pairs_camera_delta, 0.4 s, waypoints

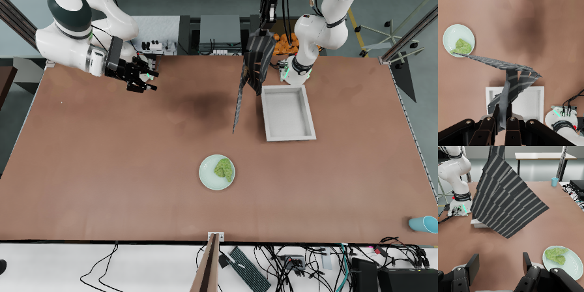R -252 -258 749, 85 17 49, 0 94 -33, 63. L 137 -363 586, 1 32 95, -1 -95 32, 12. Camera 1055, -1 -33 -95

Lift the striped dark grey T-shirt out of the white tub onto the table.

R: position x=+1 y=+2 z=+0 rotation rx=+0.1 ry=-0.1 rz=-0.1 grip=-1 | L: position x=+0 y=+0 z=+0 rotation rx=-0.1 ry=+0.1 rz=+0.0 grip=-12
